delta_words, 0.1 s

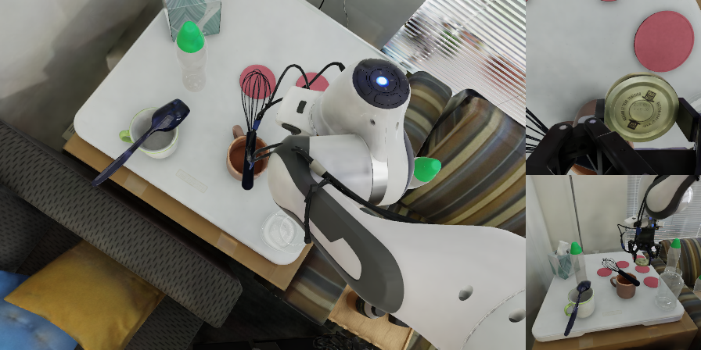R 185 719 172, -1 100 -1, 38 0 -92, 66. Camera 852, 14 97 17, 99 -14 0

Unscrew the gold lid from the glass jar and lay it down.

R right 1 down 25 away 22 cw 2 tipright 1 close 40
